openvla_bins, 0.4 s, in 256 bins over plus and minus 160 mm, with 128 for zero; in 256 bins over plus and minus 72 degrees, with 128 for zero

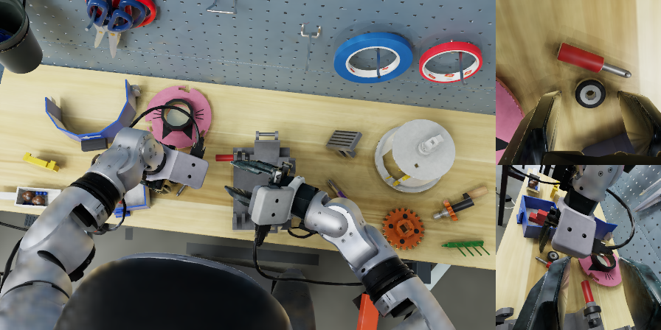R -20 18 676, -89 -30 35, 22 -94 -25, 37. L -138 21 815, 16 27 95, -29 93 -22, 45. Camera 811, 0 -23 -97

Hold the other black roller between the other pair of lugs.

128 128 128 128 128 128 118 128 128 128 128 127 128 55
